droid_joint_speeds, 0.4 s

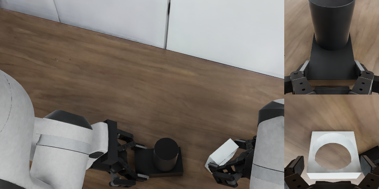R joints 14 1 -9 -151 88 149 2, 457 -157 55, 34 55 -77, -85 53 1, 85. L joints 0 7 -18 -154 -113 141 114, 389 30 20, 28 -72 -63, -93 -37 0, 63. Camera 110 -61 833, 49 16 -86, 31 -95 0

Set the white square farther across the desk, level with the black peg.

[0.00, 0.00, 0.00, 0.00, 0.00, 0.00, 0.00, 0.51, 0.00, 0.00, 0.00, 0.00, 0.00, 0.00, 0.00, 0.73]
